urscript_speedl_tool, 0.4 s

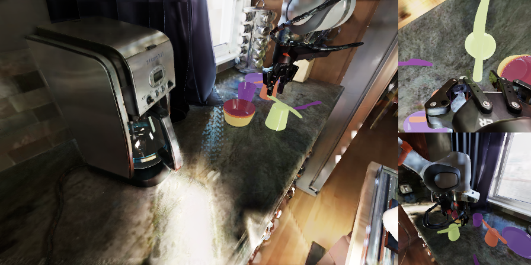R 285 314 661, 0 100 0, -92 0 -39, 45. Camera 428, 1 61 79, 100 -1 0

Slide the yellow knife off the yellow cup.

speedl(in_tool([0.001, 0.000, 0.025, 0.00, 0.00, 0.00]), a=5)
rq_move(126)
